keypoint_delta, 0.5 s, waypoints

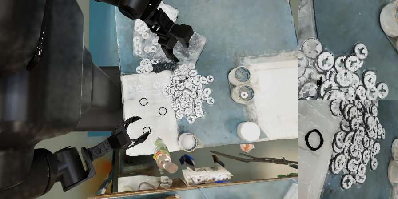R -28 746 -50, 73 56 39, 47 0 -88, 64. L 144 729 274, 55 79 -27, -54 9 -84, 66. Camera 837, 0 100 9, 100 0 0

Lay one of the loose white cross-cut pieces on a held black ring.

R485531531459489528481490573 L479494390402541565389555532
